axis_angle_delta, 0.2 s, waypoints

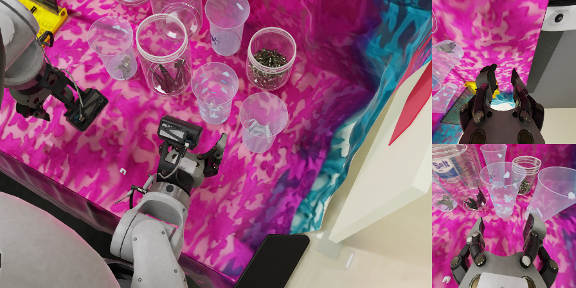R 405 -6 75, 94 13 -30, 14 -99 0, 87. L 300 250 115, 0 0 -100, -100 9 0, 28. Camera 136 -182 946, 28 15 -95, 48 -88 0

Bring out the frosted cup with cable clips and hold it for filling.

right position: 0.2 0.5 0.0; rotation: 0.53 0.83 -0.16 0.4; gripper: 8.8
left position: 0.0 0.0 0.0; gripper: 2.9
